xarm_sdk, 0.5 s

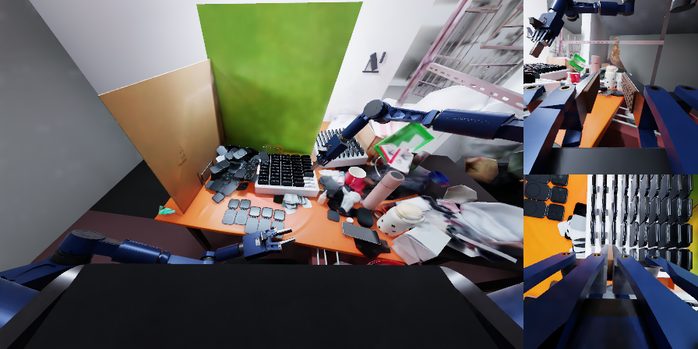R 563 -264 161, 1 43 -90, 100 -9 -3, 0. L 234 -106 114, 19 -96 21, -98 -17 13, 30. Base. Camera 21 -1 682, 68 1 -73, 1 -100 0
right.set_servo_cartesian([562.6, -264.4, 160.6, -178.2, -25.2, 84.3])
right.set_gripper_position(0)
left.set_servo_cartesian([233.7, -105.8, 113.5, 31.7, -75.5, 68.8])
left.set_gripper_position(333)
base.move(0.0, 0.0, 0.0)

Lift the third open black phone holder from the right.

left.set_servo_cartesian([225.3, -91.2, 79.1, 75.1, -54.4, 26.2])
left.set_gripper_position(343)
